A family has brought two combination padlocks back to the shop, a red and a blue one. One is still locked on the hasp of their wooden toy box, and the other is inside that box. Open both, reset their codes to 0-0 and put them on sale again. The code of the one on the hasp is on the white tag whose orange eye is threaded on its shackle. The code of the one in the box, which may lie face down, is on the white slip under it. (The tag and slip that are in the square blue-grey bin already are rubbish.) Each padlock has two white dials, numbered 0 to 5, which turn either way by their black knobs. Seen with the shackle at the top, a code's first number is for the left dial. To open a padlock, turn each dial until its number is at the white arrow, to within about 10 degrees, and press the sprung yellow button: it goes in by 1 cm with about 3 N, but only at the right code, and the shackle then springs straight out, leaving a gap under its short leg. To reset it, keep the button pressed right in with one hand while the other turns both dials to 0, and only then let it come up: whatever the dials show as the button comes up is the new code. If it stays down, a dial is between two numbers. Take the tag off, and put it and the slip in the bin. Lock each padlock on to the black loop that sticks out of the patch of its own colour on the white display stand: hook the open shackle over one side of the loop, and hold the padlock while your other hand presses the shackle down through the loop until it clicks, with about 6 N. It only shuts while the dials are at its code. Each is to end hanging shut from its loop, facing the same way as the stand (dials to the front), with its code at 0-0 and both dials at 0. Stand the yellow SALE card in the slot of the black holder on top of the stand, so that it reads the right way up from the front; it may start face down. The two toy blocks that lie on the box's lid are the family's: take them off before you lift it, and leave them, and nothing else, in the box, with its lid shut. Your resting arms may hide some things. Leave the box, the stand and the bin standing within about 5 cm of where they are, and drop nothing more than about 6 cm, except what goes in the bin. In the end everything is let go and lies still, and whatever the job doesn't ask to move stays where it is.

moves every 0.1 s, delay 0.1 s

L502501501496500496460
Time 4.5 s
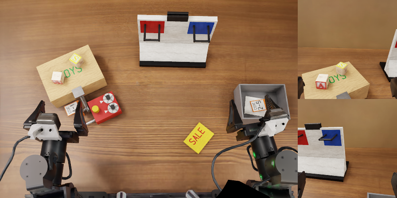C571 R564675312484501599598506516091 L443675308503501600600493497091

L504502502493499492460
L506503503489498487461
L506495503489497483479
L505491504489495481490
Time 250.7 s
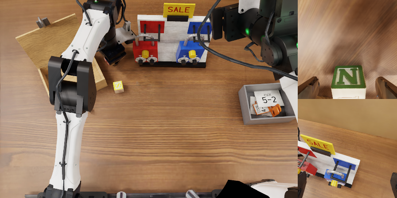C571 R545641355478561576596500528090 L465725365497600498564501423038

L500500498500500500481
L501500499500500500490
L500500498500500500490
L500500499500500500490
L501483501502500500490
L502466505505500499490
L500451501507500499490
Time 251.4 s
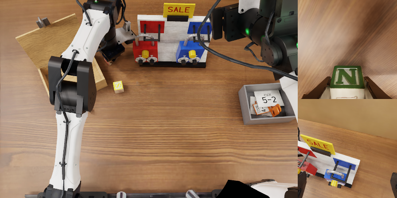C571 R545641355478561576596500528090 L465725364496600496564499423029

L498438501511501498490
L492431495512502498490
L486433489512503498490
L476454482506506500490
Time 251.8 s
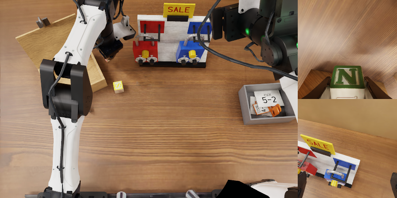C571 R545641355478561576596500528090 L465709362498600504563504422029

L469473477501510501490
L463486476498510502490
L461496478498511502490
L464501480499511502490
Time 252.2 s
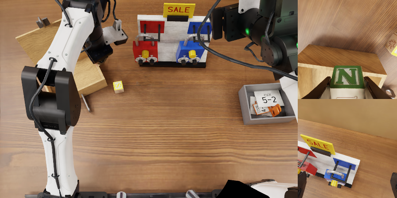C571 R545641355478561576596500528090 L457706353497600500557501418029

L474511487500509501490
L483517494500506501490
L490518499501504501490
L492514500501503501490
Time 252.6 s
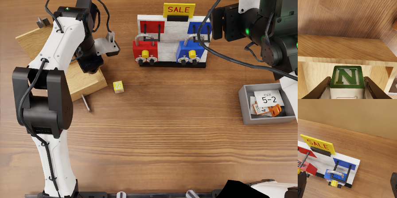C571 R545641355478560576596500528090 L452713350497600499551500414029

L491514499
L491515499
L491515499
L492515498
